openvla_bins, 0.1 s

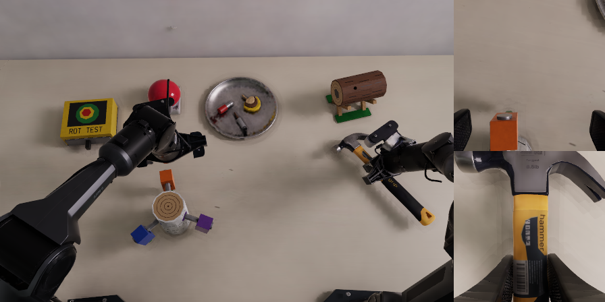R 367 34 907, -23 14 96, 81 -53 27, 25. L -122 7 811, 1 21 98, 99 -17 2, 95. Camera 876, 0 -43 -90

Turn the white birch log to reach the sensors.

117 123 129 128 126 124 18 128 139 123 124 129 128 245
